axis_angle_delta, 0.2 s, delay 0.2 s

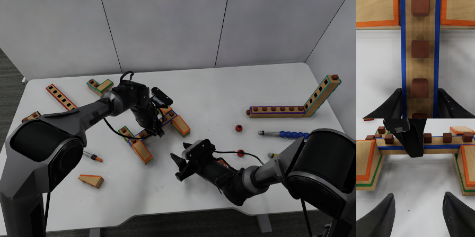R 289 -5 63, 68 60 -42, 64 -76 -6, 46. L 388 81 43, 9 -12 -99, -80 -61 0, 31. Camera -3 8 704, 54 -2 -84, -5 -100 -1

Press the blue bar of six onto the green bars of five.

right position: 0.0 0.0 0.0; gripper: 4.6
left position: 0.1 -0.1 -0.5; rotation: -0.15 -0.66 -0.74 0.7; gripper: 0.0
